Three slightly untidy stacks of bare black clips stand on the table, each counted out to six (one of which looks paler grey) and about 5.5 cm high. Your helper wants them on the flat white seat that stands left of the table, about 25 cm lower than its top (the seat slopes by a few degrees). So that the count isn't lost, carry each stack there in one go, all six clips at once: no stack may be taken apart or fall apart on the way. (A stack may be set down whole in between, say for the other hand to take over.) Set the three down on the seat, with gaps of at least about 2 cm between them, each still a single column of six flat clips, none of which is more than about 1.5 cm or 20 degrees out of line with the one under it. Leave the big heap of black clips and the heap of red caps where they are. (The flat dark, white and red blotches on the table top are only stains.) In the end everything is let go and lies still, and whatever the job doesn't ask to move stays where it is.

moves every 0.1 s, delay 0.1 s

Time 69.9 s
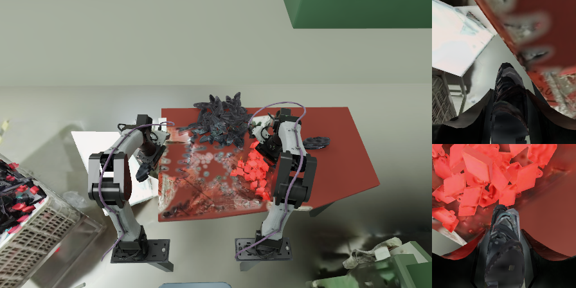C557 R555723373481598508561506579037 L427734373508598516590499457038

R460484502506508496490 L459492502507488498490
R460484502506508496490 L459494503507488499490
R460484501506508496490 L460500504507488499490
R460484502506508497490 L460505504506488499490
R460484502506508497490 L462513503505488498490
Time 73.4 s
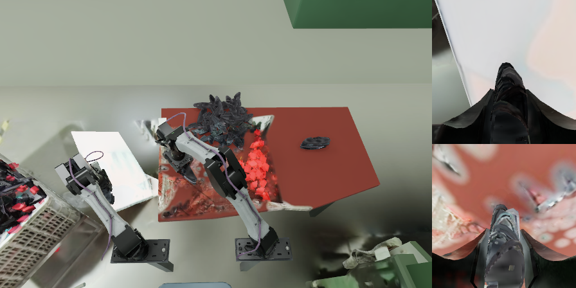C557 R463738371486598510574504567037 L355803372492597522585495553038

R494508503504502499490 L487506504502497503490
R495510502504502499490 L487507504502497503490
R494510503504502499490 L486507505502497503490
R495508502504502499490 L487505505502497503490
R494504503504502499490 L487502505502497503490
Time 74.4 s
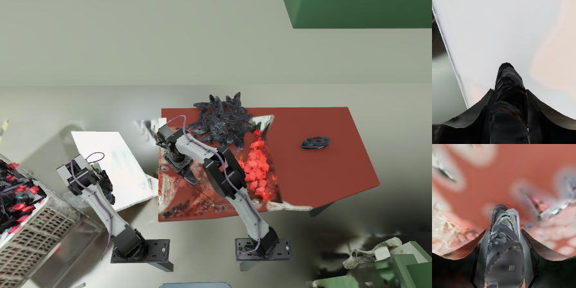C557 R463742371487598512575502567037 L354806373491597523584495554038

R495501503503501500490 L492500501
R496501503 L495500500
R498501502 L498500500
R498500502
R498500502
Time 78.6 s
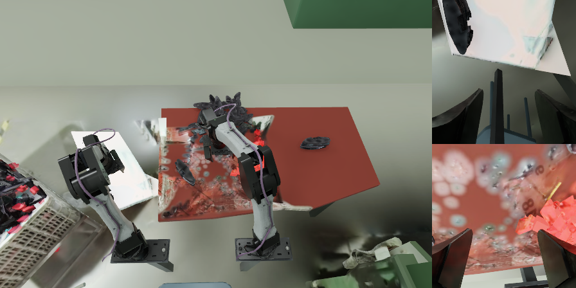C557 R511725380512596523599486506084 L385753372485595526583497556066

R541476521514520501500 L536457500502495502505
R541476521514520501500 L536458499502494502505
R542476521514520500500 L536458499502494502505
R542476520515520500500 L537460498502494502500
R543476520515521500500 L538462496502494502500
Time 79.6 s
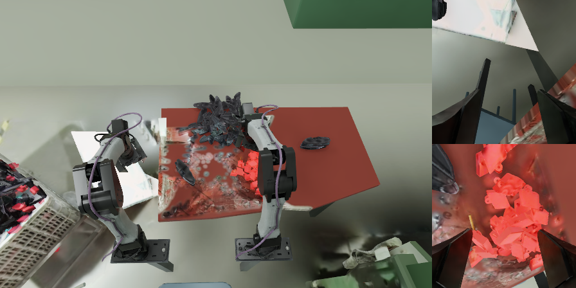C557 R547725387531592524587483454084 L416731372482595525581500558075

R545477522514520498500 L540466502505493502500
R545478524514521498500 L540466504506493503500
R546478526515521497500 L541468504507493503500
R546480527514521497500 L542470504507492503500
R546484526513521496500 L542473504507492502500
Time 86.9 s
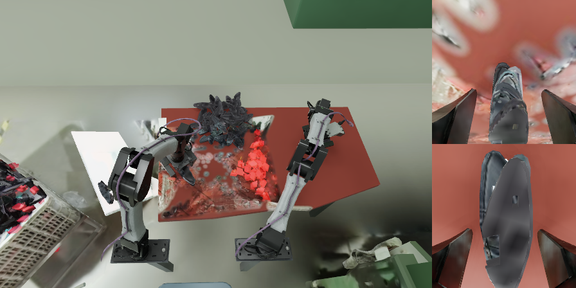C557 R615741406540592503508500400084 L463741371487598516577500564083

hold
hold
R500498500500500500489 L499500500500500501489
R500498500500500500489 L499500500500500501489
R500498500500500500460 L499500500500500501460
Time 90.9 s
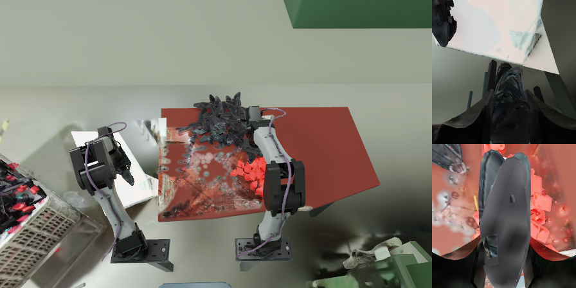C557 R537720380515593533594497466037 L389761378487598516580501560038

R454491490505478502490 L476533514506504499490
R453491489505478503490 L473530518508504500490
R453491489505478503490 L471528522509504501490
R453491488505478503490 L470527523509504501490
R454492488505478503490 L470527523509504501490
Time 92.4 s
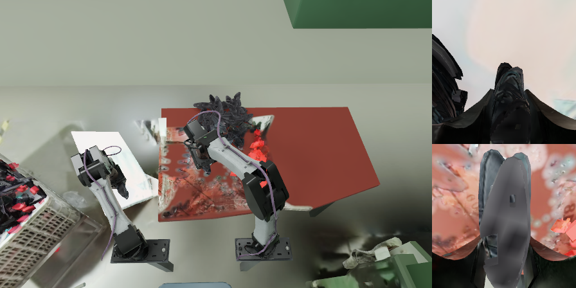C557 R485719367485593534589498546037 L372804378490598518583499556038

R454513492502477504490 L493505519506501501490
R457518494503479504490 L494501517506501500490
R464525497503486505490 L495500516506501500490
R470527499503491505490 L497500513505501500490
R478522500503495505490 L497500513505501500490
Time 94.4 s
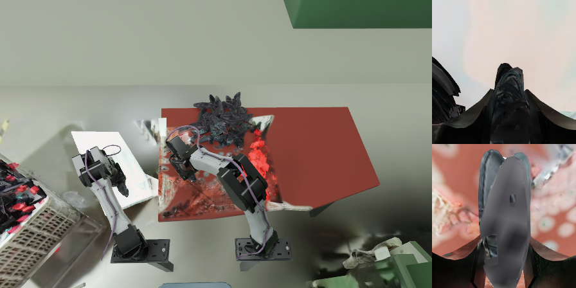C557 R470739365476592531576498564037 L370805382490597523583496555038

R495507494500498502490 L499500502
R495505495
R496502497
R497500500
hold
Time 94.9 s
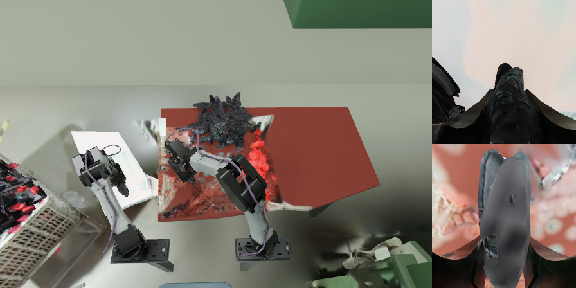C557 R468741364474592531575499566037 L370805383490597523583496555038

hold
hold
hold
hold
R501500500500500500540 L500501501500500500523
R501500500500500500540 L500501501500500500523
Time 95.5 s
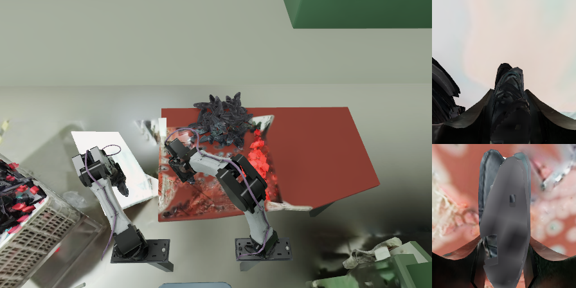C557 R468741364473591531575500566057 L370805384490596525584495555048

R501500500500500500540 L500500501500500500521
R501500499500500500511 L501500494
R501500499500500500507 L502500492496499499500
L502500492496499499500
L502500492496499499500
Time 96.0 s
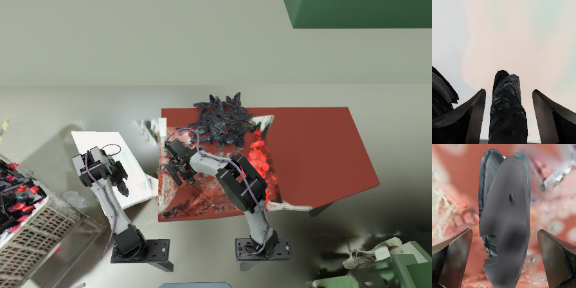C557 R468741364474592531575500566084 L369805385489596526584494554059

L502500493496499499500
L503500493496500499500
R500488500 L502489493497500499500
R500478500 L502479493
R500464500 L502465492
R500450501 L501451491
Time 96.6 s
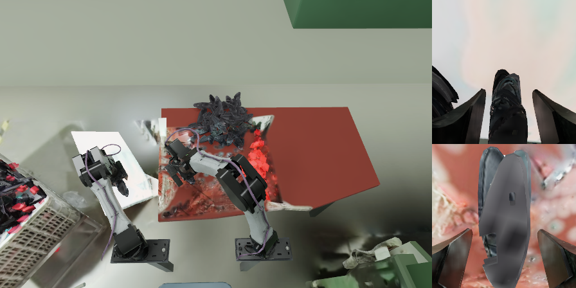C557 R469739363475592529575500566084 L371804382491597523584494555059

R498438503 L497439496
R500433502 L492431503502500503500
R514442499500503500500 L497433502503499503500
R528453497498505498500 L506438497
R542466496497508497500 L516445493500499502500
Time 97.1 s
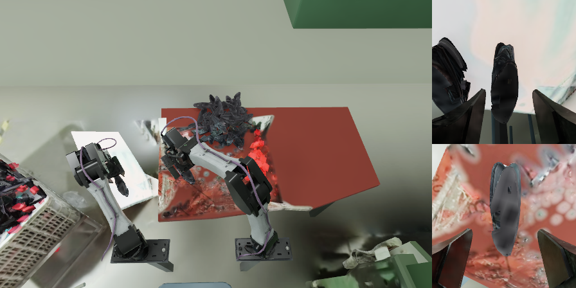C557 R468723365473591531576500566084 L371786383490596525584494555059

R549473500497511498500 L523448494
R551477500498512499500 L527449497501498502500
R552483496497511498500 L530448500502498503500
R550486495497511498500 L529448500502497503506
R550487496497511499500 L527448499502497503505
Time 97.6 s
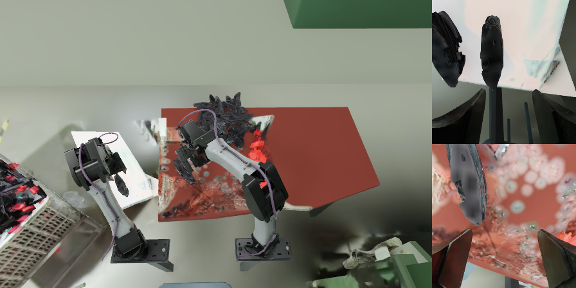C557 R486717366479592533584500554084 L380772380489596524583495555061

R550486496497511499500 L527449497502496503505
R549485496497511499500 L528450495502496503500
R548485495498510499500 L529451494501496503500
R548486494497509498500 L529451494501496503500
R549488493497509498500 L529452493501496503500
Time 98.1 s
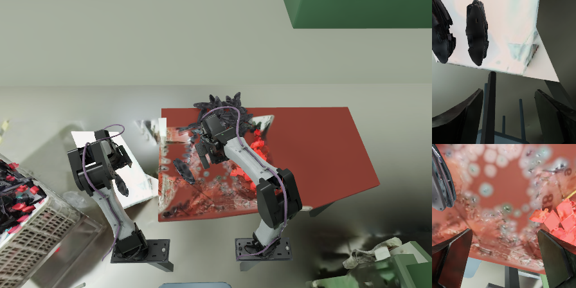C557 R506713368485592535592501539084 L391755381486596526582496556066

R548487493497509498500 L530453491501496502500
R548488492497509498500 L530454489501496502505
R547488492497509498500 L530454489501496502505
R547488492497508499500 L531456487500496502500
R547488491496508499500 L532457487500495503500
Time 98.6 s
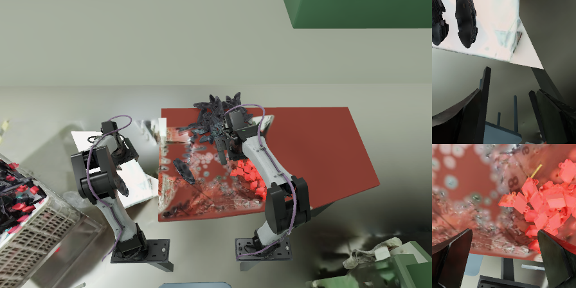C557 R522710369490593536597500526084 L401742380485595527582496557070

R546489490496508499500 L534460486500495503500
R545488490496508499500 L535460487501495503500
R540487491497507499500 L535462487502495503505
R536485492498506499500 L535463487502495503505
R521484493 L536466488503494503500
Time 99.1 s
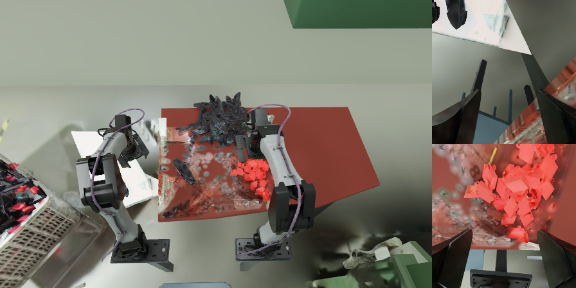C557 R540710368496595532599500513084 L416731378483595527581498558074

R510484494 L537468488503494503500
R502484496 L538471489503494503500
R501484497 L538472490504494504500
R501484497 L538474491505494504505
R501484497 L538474492506494504505
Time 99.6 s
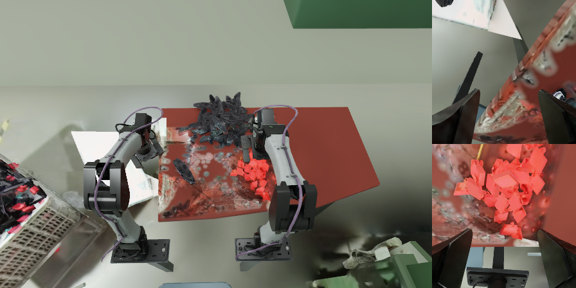C557 R542709368496595532599500512084 L433727374481595525581501559076

R501486497 L538475493507493503500
R501492497 L537476494507493503500
R501498498 L537478494507493503500
R501502499 L536480494506493503500
R501502500 L523483495506494502500
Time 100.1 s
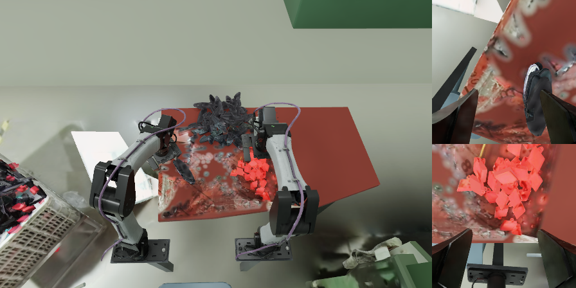C557 R542705366496594533599500513084 L452723371479594528579500561079

R501501501 L518486495504494502500
R501501501 L515489495503494503500
L516490496503495503500
L517493496503496503500
L511495495502496503505
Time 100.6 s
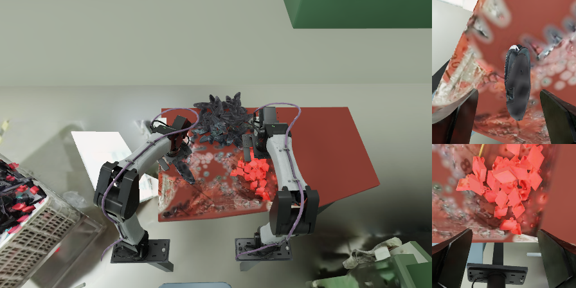C557 R543705366496594533599500512084 L460721370478593529578499563079

L508494496502496503505
L506493497502497503500
L506493497502498503500
L506494496502498503500
L506494496502498503500
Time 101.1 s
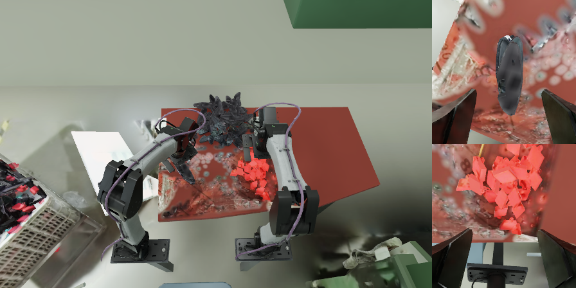C557 R543705366496594533599500512084 L464722369476593529576499564083

L505494497502498502500
L501493498502498502500
L498494498501498502500
L498494498501499503500
L498494498501499503500
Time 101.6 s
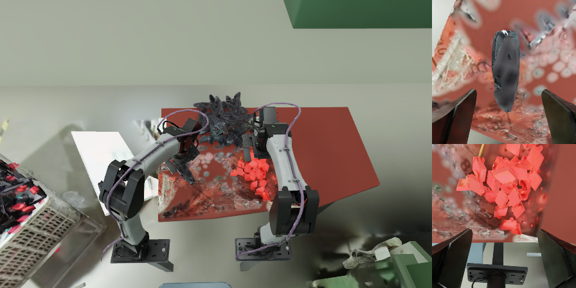C557 R543705366496594533599500512084 L466721369476593529576499565083

L498494498501499503500
L498494498
L498496499
L498497499
L500497500
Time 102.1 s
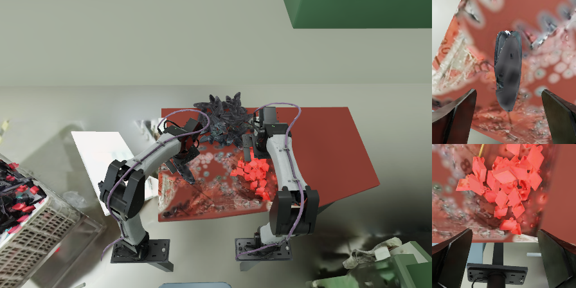C557 R543705366496594533599500512084 L465721368473592529575501566083

L500497500
L501497500
L501497501
L501497501
L501497501
hold
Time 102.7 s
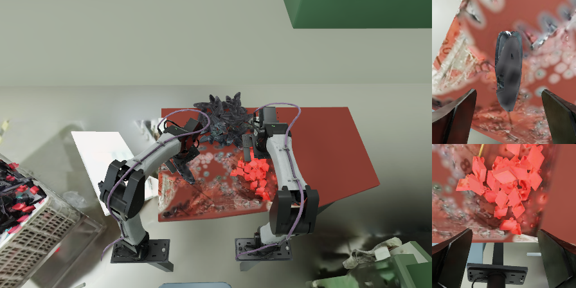C557 R543705366496594533599500512084 L465720368473592529575501566083

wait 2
L505505495499500498500
L509510490498501496500
L511522488495501494500
L510534487492501492500
L509530491493500492500
L508533495493500491500
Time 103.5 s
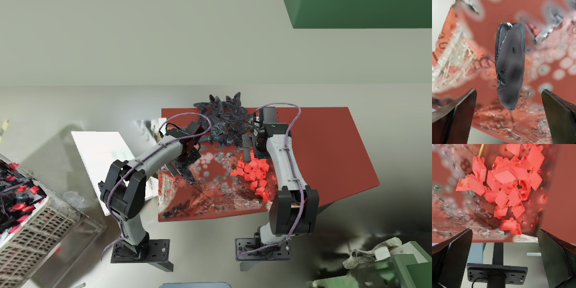C557 R543705366496594533599500512084 L468725365477594526576501565083

L506536497493500492500
L504540496491500492500
L501537496491500494500
L501533497492500494500
L501530496493501495500
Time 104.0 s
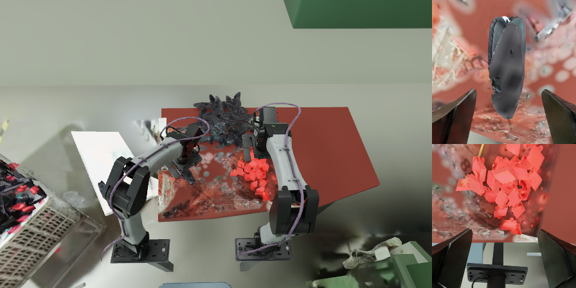C557 R543705366496594533599500512084 L469731366483596522575499566083

L501530495493501496500
L500530494493502496500
L499528494493502496500
L498527494494502497500
L498527494494501498500
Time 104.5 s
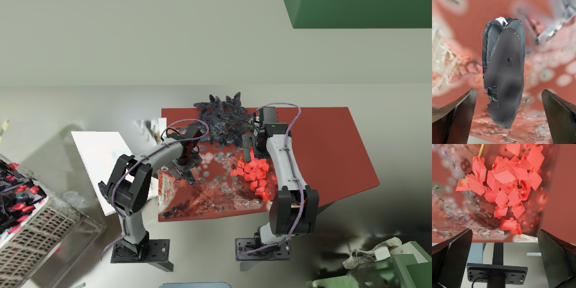C557 R543705366496594533599500512084 L469735366485597521575498566083

L499527493494501498500
L499525493494501498500
L498523493494501498500
L498521493494501498500
L498520492494501498500
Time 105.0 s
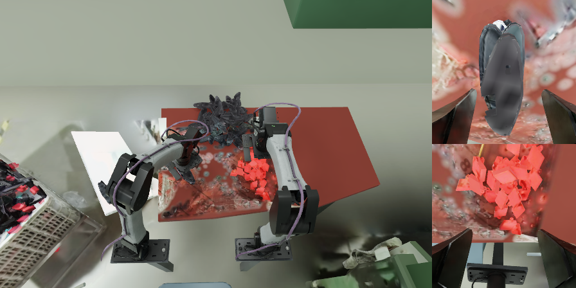C557 R543705366496594533599500512084 L470736366485597520575498566083

L498520492494501498500
L498520492494501498500
L498517493495501499500
L499509496497501499500
L501502499
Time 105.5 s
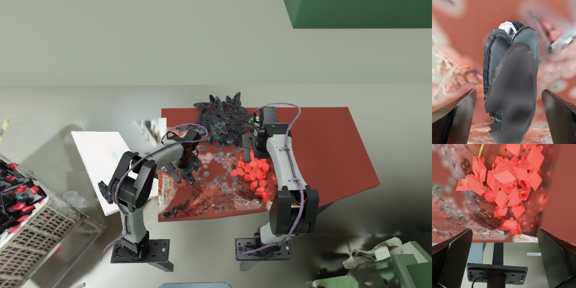C557 R543705366496594533599500512084 L469741364486598515576501565083

hold
hold
hold
hold
L499500500500500500460
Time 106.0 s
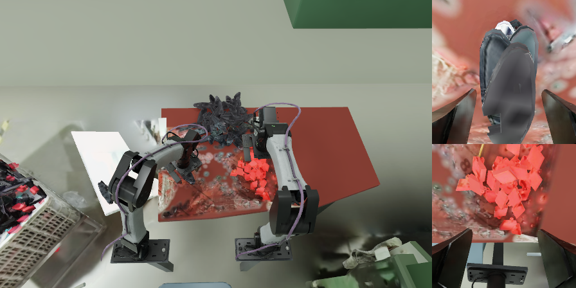C557 R543705367496594533599500512084 L469741364487598516576500565083

L499500500500500500460
L499500500500500500460
L500499500500500500460
L500499500500500500462
L500499500500500500464
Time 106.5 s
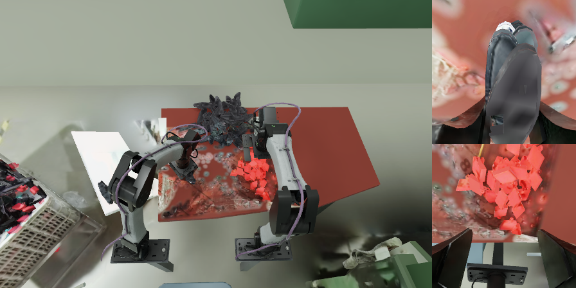C557 R543705367496594533599500512084 L469741364487598515576500565037

L500499500500500500464
L500499500500500500464
L499489500
L498478501
L490468503
L481458507
L471460513503501499490
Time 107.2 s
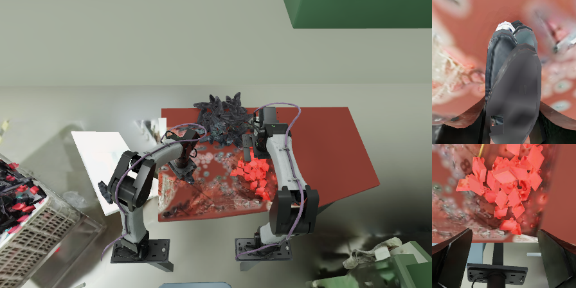C557 R543705367496594533599500512084 L466739364486598512575503566037

L464465515504502499490
L461474514504504499490
L461480514504505499490
L463482515504505499490
L463482517505506499490
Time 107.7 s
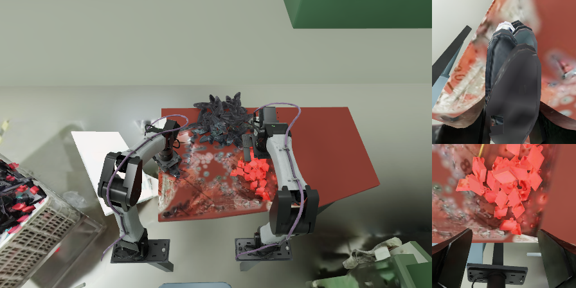C557 R543705367496594533599500512084 L449735369485598511575503566037

L463482520506506499490
L463482523507506499490
L463482527508506499490
L462484528508506499490
L462488528508506499490
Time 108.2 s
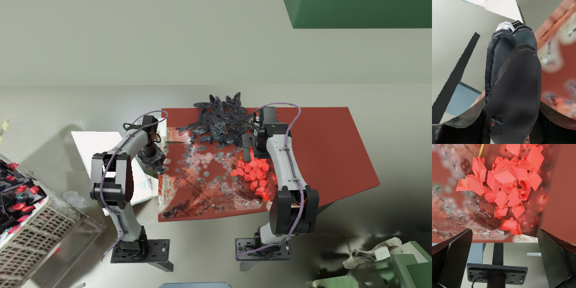C557 R543705367496594533599500512084 L432732373486598513576502565037

L461493526506505500490
L462500525505506500490
L462504525505506500490
L464510525506506500490
L465515525506505500490
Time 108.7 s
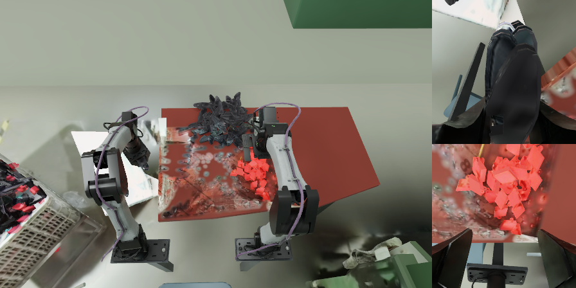C557 R543705367496594533599500512084 L415735377487598514578501563037

L470521524507505500490
L473526524507505501490
L478530522508505501490
L481535519507505501490
L485540514506504501490
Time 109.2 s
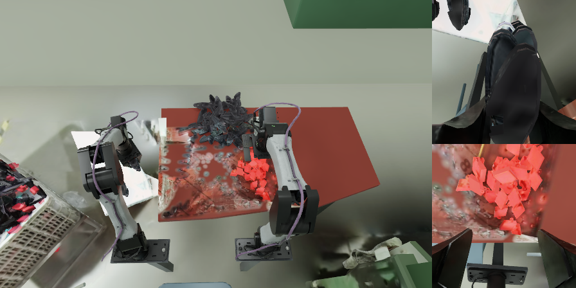C557 R543705367496594533599500512084 L405747381488598517580500560037

L487543512505504500490
L487543512505503500490
L487542513506503501490
L486542513506503501490
L487542512506503501490
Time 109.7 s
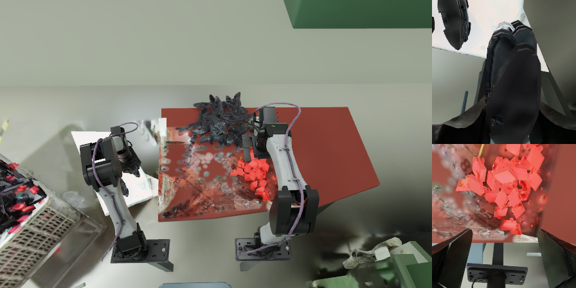C557 R543705367496594533599500512084 L400764381489598517581499558037

L486542513506503501490
L486543512506503501490
L487543512506503501490
L488543512506502501490
L489541514506502501490
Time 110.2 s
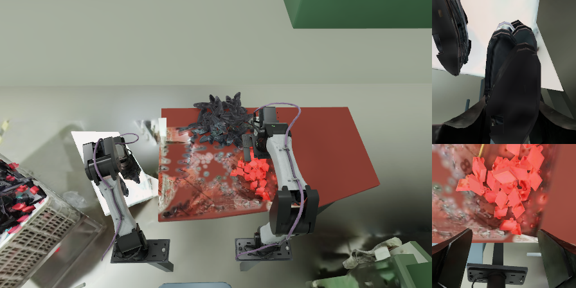C557 R543705367496594533599500512084 L396783380490598517582499557037

L489538517507502501490
L490523521507502501490
L490518524508501502490
L491515525508501502490
L492517523507501502490
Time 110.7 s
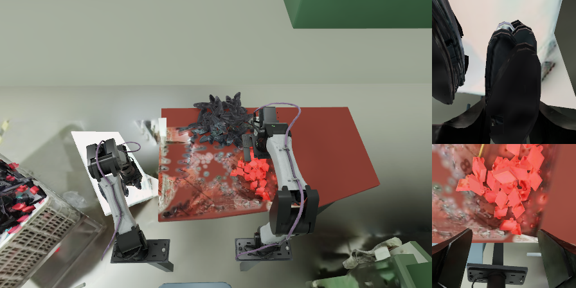C557 R543705367496594533599500512084 L394795381490598518583498556037

L495516517506501501490
L496513515505501501490
L495510516505500501490
L495509518505500501490
L495508517505500501490
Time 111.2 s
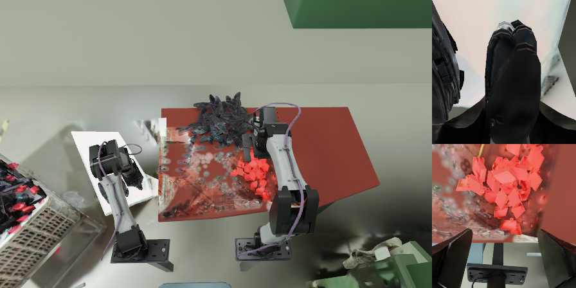C557 R543705367496594533599500512084 L394801381490598519583498555037

L496508516505500501490
L496508515505500501490
L496509515505500501490
L496506515505500501490
L496503515505500501490
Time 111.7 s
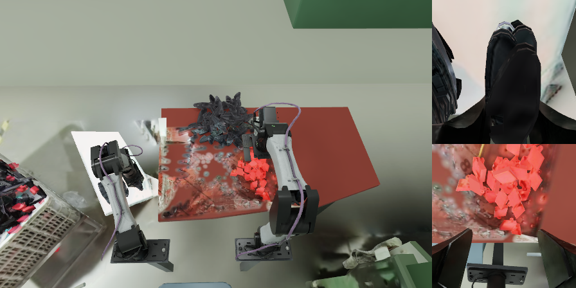C557 R543705367496594533599500512084 L394804381490598519583498555037

L496502515504500501490
L496501514504500501490
L497501514504500501490
L497501512504500501490
L498501511503500500490
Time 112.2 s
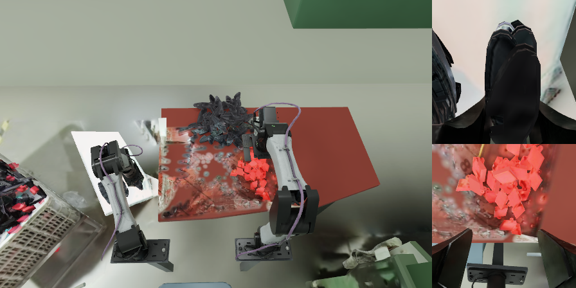C557 R543705367496594533599500512084 L393804383489597521583497555037

L499501508
L500500505
hold
hold
hold
